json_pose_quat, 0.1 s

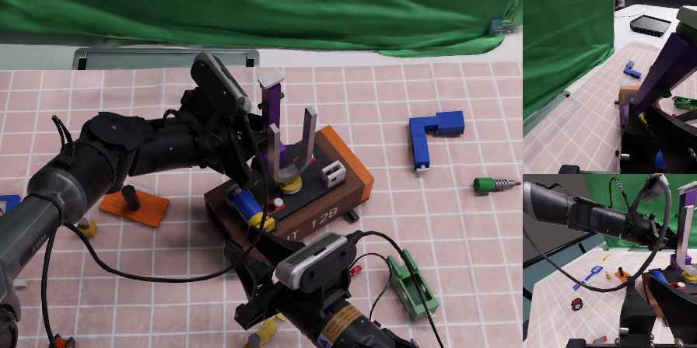R 309 41 155, 69 71 -13, 65 -69 -32, 31. L 461 25 157, 48 -71 -51, -83 -56 1, 16. Camera -1 14 861, 49 1 -87, 3 -100 0
{"right": {"position": [0.309, 0.041, 0.155], "rotation": [0.351, -0.732, -0.175, -0.557], "gripper": 0.031}, "left": {"position": [0.461, 0.025, 0.157], "rotation": [0.235, 0.768, -0.408, 0.434], "gripper": 0.016}}

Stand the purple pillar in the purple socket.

{"right": {"gripper": 0.032}, "left": {"position": [0.464, 0.026, 0.154], "rotation": [0.235, 0.767, -0.406, 0.438], "gripper": 0.013}}
